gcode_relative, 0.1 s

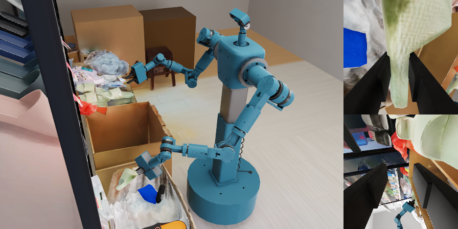R 598 -495 956, 86 49 -16, -20 3 -98, 32. L 690 262 786, 36 -54 -76, 43 -62 65, 18. Base. Camera 883 1467 1992, -25 -79 -56, -95 30 0

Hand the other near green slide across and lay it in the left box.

T1 G91 G1 X0.0 Y0.0 Z0.0 A0.0 B0.0 C0.0 S32.8
T2 G91 G1 X2.5 Y3.7 Z0.1 A0.3 B-0.4 C0.3 S0.0
